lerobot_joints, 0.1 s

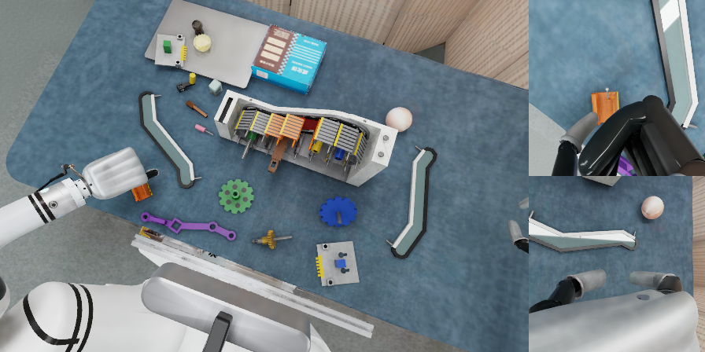R joints 17 -60 -11 -92 -78 92 4, 349 -408 218, 44 40 -80, 88 -1 47, 24, tips 3 99 121, -8 122 145, -14 81 85, -30 80 74, -46 82 66. L joints -15 -70 24 -91 102 79 -311, 200 328 63, 6 2 -100, 70 -72 3, 46, tips 9 91 129, 27 131 147, 22 86 74, 40 82 70, 57 84 62. Camera 138 -5 751, 24 8 -97, 33 -94 1
{"right_j1.pos": 16.7, "right_j2.pos": -59.7, "right_j3.pos": -10.8, "right_j4.pos": -92.3, "right_j5.pos": -78.2, "right_j6.pos": 92.0, "right_j7.pos": 3.6, "right_grip.pos": 25, "right_thumb_x.pos": 3.0, "right_thumb_y.pos": 98.5, "right_thumb_z.pos": 120.7, "right_index_x.pos": -7.5, "right_index_y.pos": 122.2, "right_index_z.pos": 145.3, "right_middle_x.pos": -13.6, "right_middle_y.pos": 80.8, "right_middle_z.pos": 85.4, "right_ring_x.pos": -29.8, "right_ring_y.pos": 80.4, "right_ring_z.pos": 74.2, "right_little_x.pos": -46.4, "right_little_y.pos": 81.8, "right_little_z.pos": 66.4, "left_j1.pos": -14.9, "left_j2.pos": -70.4, "left_j3.pos": 23.9, "left_j4.pos": -90.8, "left_j5.pos": 102.1, "left_j6.pos": 79.0, "left_j7.pos": -311.4, "left_grip.pos": 48, "left_thumb_x.pos": 9.3, "left_thumb_y.pos": 90.8, "left_thumb_z.pos": 129.0, "left_index_x.pos": 27.2, "left_index_y.pos": 130.7, "left_index_z.pos": 146.7, "left_middle_x.pos": 21.6, "left_middle_y.pos": 86.0, "left_middle_z.pos": 73.6, "left_ring_x.pos": 40.4, "left_ring_y.pos": 81.7, "left_ring_z.pos": 69.7, "left_little_x.pos": 56.8, "left_little_y.pos": 83.9, "left_little_z.pos": 61.7}

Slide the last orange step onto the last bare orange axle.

{"right_j1.pos": 16.7, "right_j2.pos": -59.7, "right_j3.pos": -10.8, "right_j4.pos": -92.3, "right_j5.pos": -78.2, "right_j6.pos": 92.0, "right_j7.pos": 3.6, "right_grip.pos": 30, "right_thumb_x.pos": 3.0, "right_thumb_y.pos": 98.8, "right_thumb_z.pos": 120.2, "right_index_x.pos": -7.5, "right_index_y.pos": 121.7, "right_index_z.pos": 145.1, "right_middle_x.pos": -13.6, "right_middle_y.pos": 80.8, "right_middle_z.pos": 85.4, "right_ring_x.pos": -29.8, "right_ring_y.pos": 80.4, "right_ring_z.pos": 74.2, "right_little_x.pos": -46.5, "right_little_y.pos": 81.8, "right_little_z.pos": 66.5, "left_j1.pos": -14.9, "left_j2.pos": -69.9, "left_j3.pos": 24.3, "left_j4.pos": -90.0, "left_j5.pos": 101.8, "left_j6.pos": 79.0, "left_j7.pos": -314.0, "left_grip.pos": 56, "left_thumb_x.pos": 9.3, "left_thumb_y.pos": 91.1, "left_thumb_z.pos": 128.8, "left_index_x.pos": 27.2, "left_index_y.pos": 130.3, "left_index_z.pos": 146.7, "left_middle_x.pos": 21.6, "left_middle_y.pos": 86.0, "left_middle_z.pos": 73.6, "left_ring_x.pos": 40.4, "left_ring_y.pos": 81.7, "left_ring_z.pos": 69.7, "left_little_x.pos": 56.8, "left_little_y.pos": 83.9, "left_little_z.pos": 61.7}
